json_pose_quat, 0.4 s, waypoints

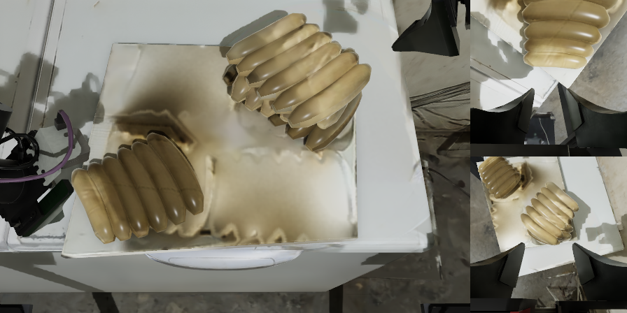R 395 -237 307, 20 79 -57, 97 -24 0, 87. L 192 274 127, 26 -40 -88, -84 -55 0, 58. Camera -3 1 773, 38 -2 -93, 0 -100 2
{"right": {"position": [0.395, -0.237, 0.307], "rotation": [0.283, -0.698, -0.547, -0.365], "gripper": 0.087}, "left": {"position": [0.192, 0.274, 0.127], "rotation": [0.118, 0.853, -0.461, 0.214], "gripper": 0.058}}

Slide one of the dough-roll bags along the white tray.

{"right": {"position": [0.391, -0.224, 0.304], "rotation": [0.312, -0.675, -0.559, -0.366]}, "left": {"position": [0.189, 0.267, 0.126], "rotation": [0.130, 0.839, -0.477, 0.226]}}
